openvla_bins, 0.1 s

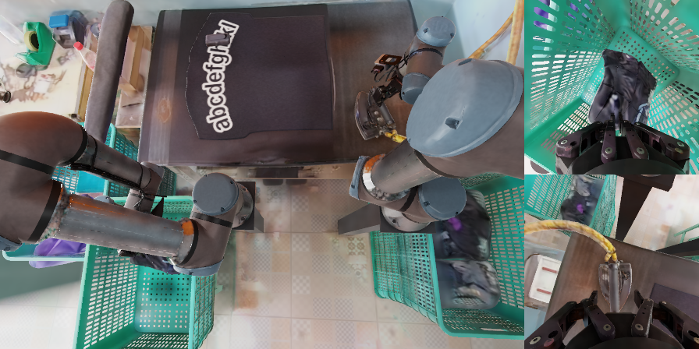R 432 -253 942, 8 26 96, -96 29 0, 75. L -447 298 1058, 12 66 74, 82 -48 30, 9. Camera 1036, -8 -26 -96

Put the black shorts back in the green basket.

128 128 128 128 128 128 221 130 134 128 128 128 128 0
